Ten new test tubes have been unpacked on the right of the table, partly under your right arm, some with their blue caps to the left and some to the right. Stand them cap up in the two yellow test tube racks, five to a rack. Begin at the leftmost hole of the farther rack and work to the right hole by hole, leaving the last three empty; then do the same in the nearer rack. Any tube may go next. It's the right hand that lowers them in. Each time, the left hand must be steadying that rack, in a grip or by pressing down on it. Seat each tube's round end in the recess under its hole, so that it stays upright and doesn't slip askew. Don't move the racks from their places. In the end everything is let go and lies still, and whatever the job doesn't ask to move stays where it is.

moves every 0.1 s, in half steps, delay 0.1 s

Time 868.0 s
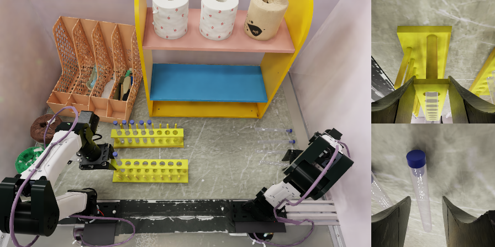C558 R617730349503599512488512401037 L446714337514599499499501600037

R497502510506494501500
R495502509506494501500
R495502509506494501500
R495502509506494501500
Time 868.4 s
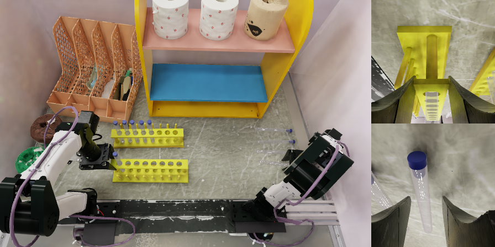C558 R617731349503599512488513401037 L446714337514599499499501600037

R495500509506494501500
R496500507
R498500503
hold
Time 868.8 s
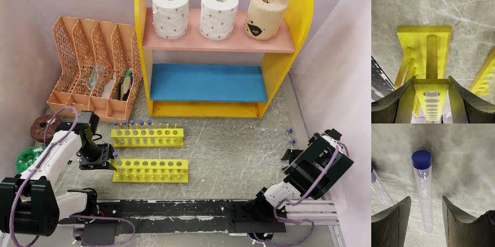C558 R616731350503599515490515402037 L446714337514599499499501600037

hold
hold
R500498500500502500463
R500498500500502500463
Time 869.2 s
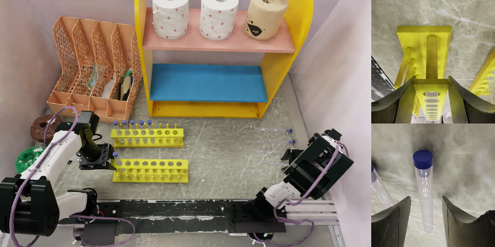C558 R616731350502599515491515402032 L446714337514599499499501600037

R500498500500502500475
R500498500500502500487
R500498500500502500487
R500498500500502500487
R493484496498500503490
R486470489496498507490
R466438503504486505490
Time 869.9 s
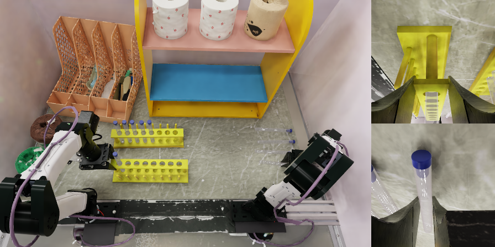C558 R616731350502599515491515402014 L446714337514599499499501600037

R451408519516474500490
R416390550536452491490
R385386571549434485490
R355398574552424484490
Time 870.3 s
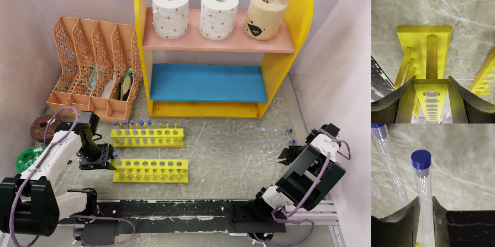C558 R607720353501597523504523403014 L446714337514599499499501600037

R342414568550422486490
R338428559550422486490
R340432560552424487490
R339422561559426487490
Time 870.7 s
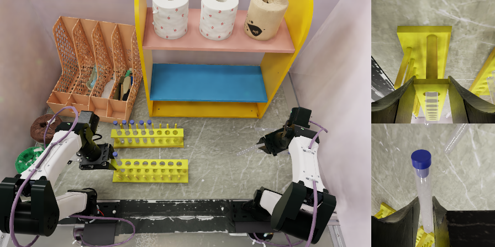C558 R582707362493588546547544423014 L446714337514599499499501600037

R340412564567426487490
R337406558571428487490
R337398553577430488490
R336390543582434489490
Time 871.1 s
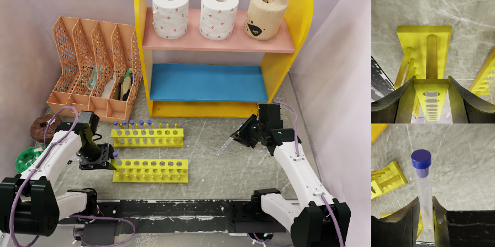C558 R554698366472575560574556464014 L446714337514599499499501600037

R333380537587436492490
R328374522591440497490
R324370513595444501490
R318368500597448505490
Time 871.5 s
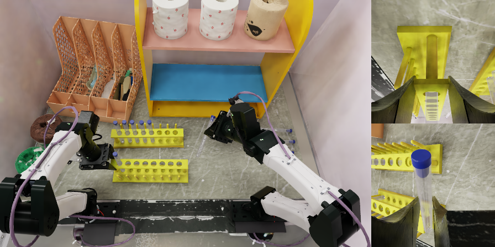C558 R528688364449557565581557514014 L446714337514599499499501600037

R317366490597452510490
R315366477598458515490
R314362467599462522490
R313364457597466528490
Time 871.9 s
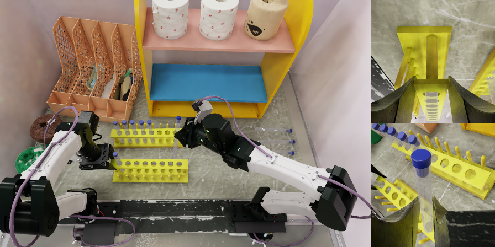C558 R500681356428535560569542559014 L446714337514599499499501600037

R313364450595466532490
R326378448588470532490
R338390447581470533490
R376420458565476528490
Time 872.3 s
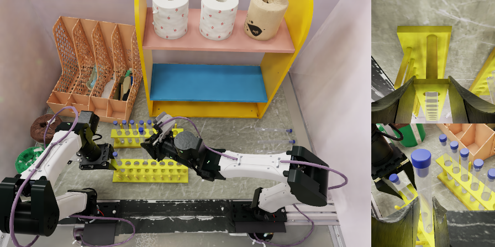C558 R472678344413514548550517585014 L446714337514599499499501600037

R406444469551480524490
R447470487532488517490
R470488496517494510490
R482474499511498513490
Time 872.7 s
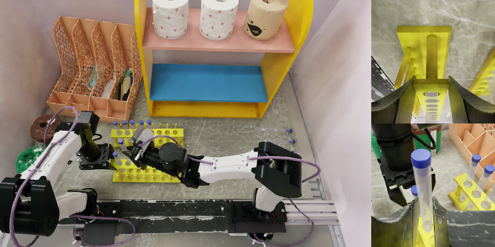C558 R460682339409506540540500592014 L446714337514599499499501600037

R487466499508498514490
R488464497508498514490
R489466498506498513490
R489468498507498511490
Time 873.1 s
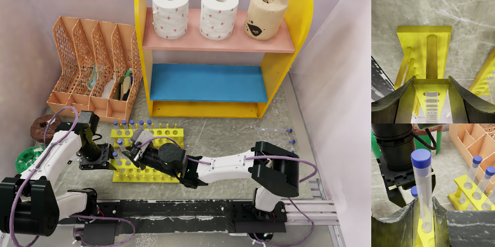C558 R459682339408505540540499592014 L446714337514599499499501600037

R489470498507498511490
R489472498505500510490
R491476499504500509490
R493482500503500507490
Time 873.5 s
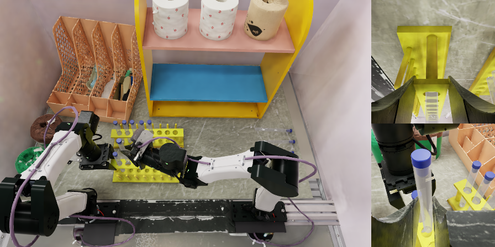C558 R459680339408501540540499592014 L446714337514599499499501600037

R496484500
R496488500
R497492501
R498494499
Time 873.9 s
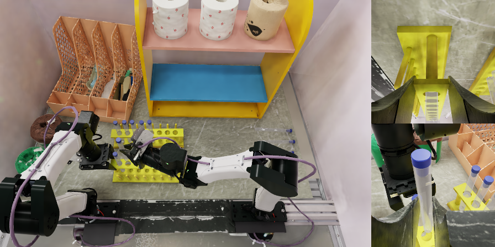C558 R458679340408499540540498592014 L446714337514599499499501600037

hold
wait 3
R498508499
R499514497499500502490
R500526496
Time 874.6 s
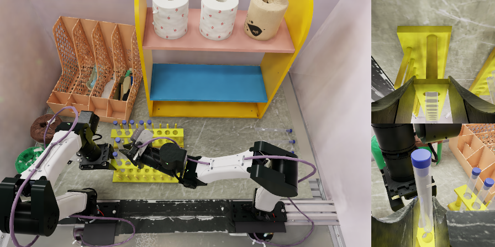C558 R458678339408498539539499592014 L446714337514599499499501600037

R502534497498500499490
R505532499
R510530499
R512528500
